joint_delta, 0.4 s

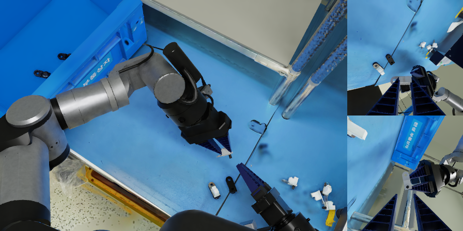R joints -40 -55 101 -87 118 59 -39, 315 -72 125, 51 86 -6, -33 26 91, 33. L joints -55 39 -51 -81 99 66 35, 344 -22 131, -16 -65 -74, 39 -73 56, 21. Camera 121 34 1132, 25 9 -96, 32 -95 0

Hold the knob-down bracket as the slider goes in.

R611520457426363491659501 L521505489432441457629479
